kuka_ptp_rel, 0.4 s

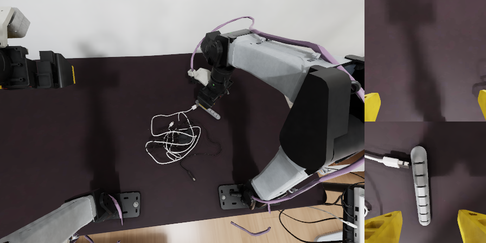R joints 16 109 82 -63 0 -28, 339 -137 66, 0 -1 -100, 68 -73 0, 53. L joints 13 78 97 -83 5 11, 276 278 292, 44 1 -90, 2 -100 0, 94. Camera 58 8 553, 37 -6 -93, -7 -100 3

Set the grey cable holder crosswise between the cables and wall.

R: PTP_REL {A1 -0.02, A2 -0.16, A3 -0.06, A4 0.01, A5 -0.12, A6 0.13}
R: GRIP(52.4)
